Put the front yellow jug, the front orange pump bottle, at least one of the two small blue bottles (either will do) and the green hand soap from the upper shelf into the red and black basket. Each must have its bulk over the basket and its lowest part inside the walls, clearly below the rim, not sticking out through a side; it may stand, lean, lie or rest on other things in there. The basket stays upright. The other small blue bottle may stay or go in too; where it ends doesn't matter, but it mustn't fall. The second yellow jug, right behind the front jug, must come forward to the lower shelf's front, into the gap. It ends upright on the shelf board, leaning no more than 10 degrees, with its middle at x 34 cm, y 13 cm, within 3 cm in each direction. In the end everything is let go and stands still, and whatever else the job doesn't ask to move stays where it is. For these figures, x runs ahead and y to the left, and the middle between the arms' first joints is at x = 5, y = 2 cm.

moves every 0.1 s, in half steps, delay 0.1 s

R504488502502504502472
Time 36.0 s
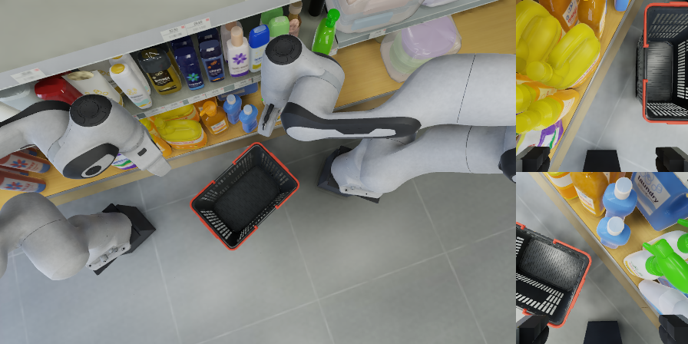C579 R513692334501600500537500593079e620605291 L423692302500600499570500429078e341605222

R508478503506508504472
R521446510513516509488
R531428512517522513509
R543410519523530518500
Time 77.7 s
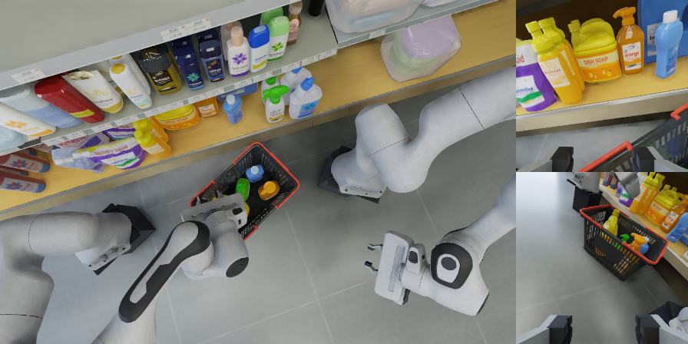C579 R588727227432567531513468594045e651626307 L457727277458558570591531529043e392649174

L481458541463526570500
L477460542463526568500
L477462546459526565500
L472466552453524563500
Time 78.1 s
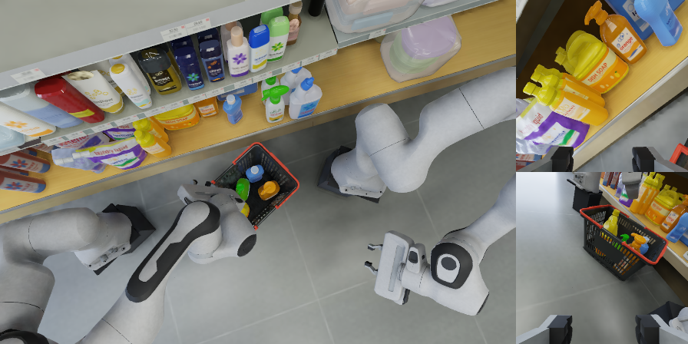C579 R588727227432567531513468594045e651626307 L452719286443552564565576496043e400637185

L474470554451522561500
L474474556448520558500
L472480556446520558500
L470484556444518556500
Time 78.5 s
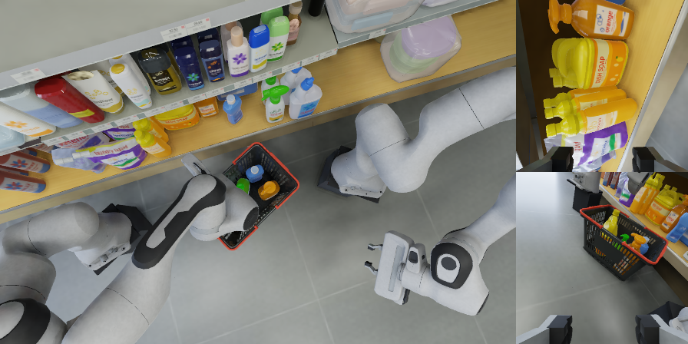C579 R588727227432567531513468594045e651626307 L446714298431547555523586455043e406627199

L472488558442516554500
L472490558438514552500
L472490558438512552500
L469492564438512552500
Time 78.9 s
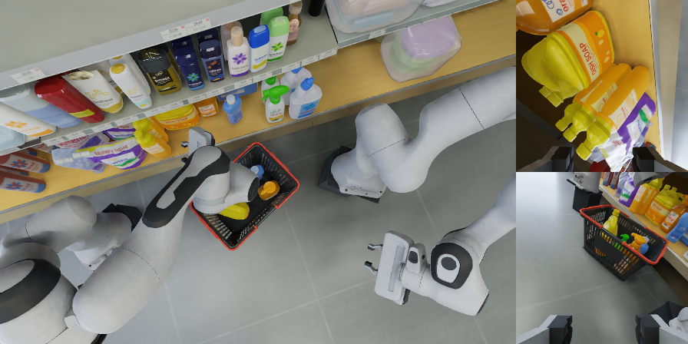C579 R588727227432567531513468594045e651626307 L439712310420540544485558420043e413623214

L469492568440512552500
L467494572457508537500
L469494572474504522500
L478498551489504511500
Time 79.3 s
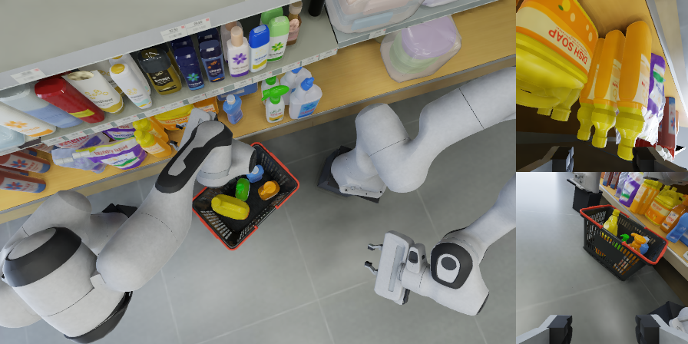C579 R588727227432567531513468594045e651626307 L431711324412529537467517407043e421625225

L488498533
L497498512
L500498502
hold
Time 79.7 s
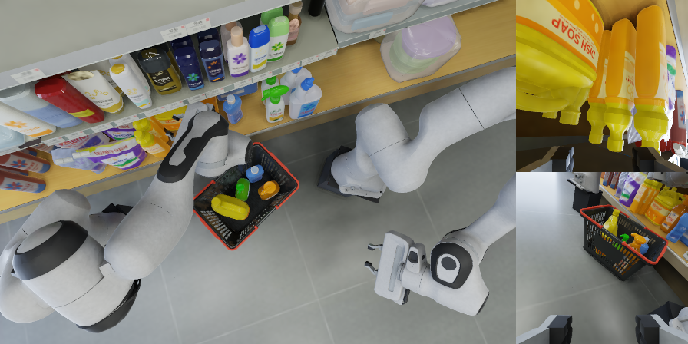C579 R588727227432567531513468594045e651626307 L428711330411528537465514407043e423626227

hold
Le510518477
Le519538457
Le526554442
Le522558443
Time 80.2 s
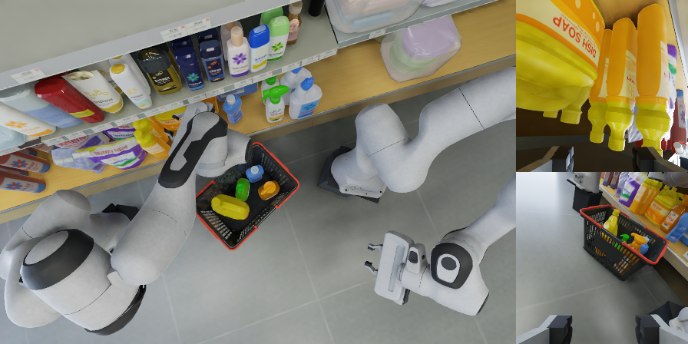C579 R588727227432567531513468594045e651626307 L429711330411527537465513407043e425630224

Le520558449
L500494506e522566447
L502496500e520576441
L504498496e518584439
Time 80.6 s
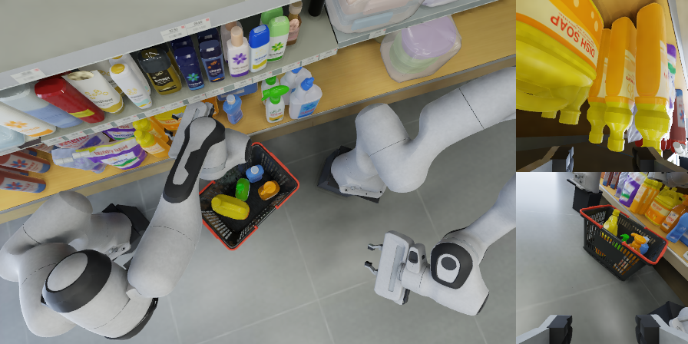C579 R588727227432567531513468594045e651626307 L428711330411527537466513407043e428639216

Le516586445
L502496506e515586453
L502498504e513588457
L504498500
